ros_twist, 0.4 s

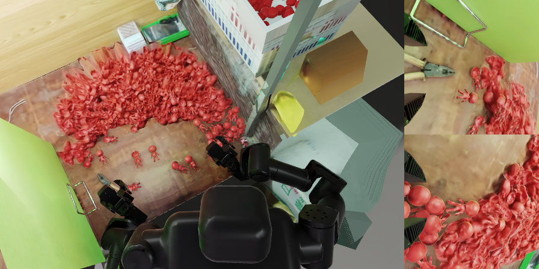R 392 5 64, 64 34 -68, 67 -68 29, 48. L 208 452 84, 48 60 -64, 75 -66 -4, 66. Camera 66 59 1220, 31 0 -95, -4 -100 -1

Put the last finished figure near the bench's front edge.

right_twist: {linear: {x: 0.032, y: 0.018, z: -0.072}, angular: {x: 0.00, y: 0.00, z: 0.00}}
right_gripper: {position: 0.049}
left_twist: {linear: {x: 0.000, y: 0.000, z: 0.000}, angular: {x: 0.00, y: 0.00, z: 0.00}}
left_gripper: {position: 0.067}
